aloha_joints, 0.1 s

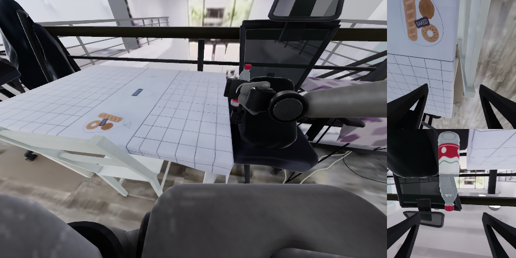R joints -90 64 -95 -136 -87 20 -76, 501 -144 122, 90 -31 -30, 32 95 0, 89. L joints -89 110 -64 -96 1 -29 -86, 302 528 193, 17 18 -97, -98 13 -15, 71. Torso joints 360. Base. Camera 67 60 332, 69 0 -73, 0 -100 0
[-1.562, 1.918, -1.110, -1.676, 0.026, -0.498, -1.506, 0.79, -1.570, 1.118, -1.661, -2.366, -1.514, 0.351, -1.333, 0.99, 0.360, 0.000, 0.000, 0.000]

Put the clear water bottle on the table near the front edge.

[-1.562, 1.918, -1.110, -1.676, 0.026, -0.498, -1.506, 0.80, -1.544, 1.095, -1.656, -2.300, -1.518, 0.353, -1.291, 0.99, 0.360, 0.000, 0.000, 0.000]
